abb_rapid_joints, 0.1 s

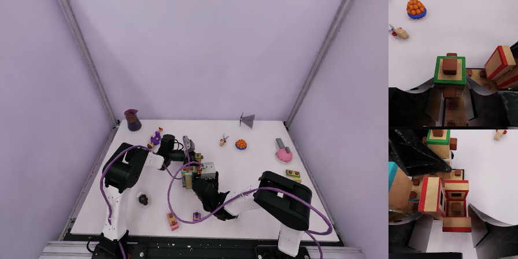R joints 61 106 40 36 51 24, 301 -17 58, 94 11 -31, 11 -99 -1, 57. L joints -22 122 64 35 61 22, 395 1 63, 8 -98 -18, -100 -8 0, 31. Camera -126 16 825, 70 2 -71, 2 -100 -1
T_ROB_R: MoveAbsJ [60.5,105.7,40.4,35.5,51.2,23.9], vmax, fine, tool0;
T_ROB_R: g_MoveTo 57.4;
T_ROB_L: MoveAbsJ [-21.6,122.5,63.7,34.8,61.3,22.2], vmax, fine, tool0;
T_ROB_L: g_MoveTo 30.9;

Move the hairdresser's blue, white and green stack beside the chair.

T_ROB_R: MoveAbsJ [60.6,105.4,41.2,37.1,51.7,23.8], vmax, fine, tool0;
T_ROB_R: g_MoveTo 62.1;
T_ROB_L: MoveAbsJ [-21.5,121.7,64.2,37.2,62.6,21.9], vmax, fine, tool0;
T_ROB_L: g_MoveTo 59.9;
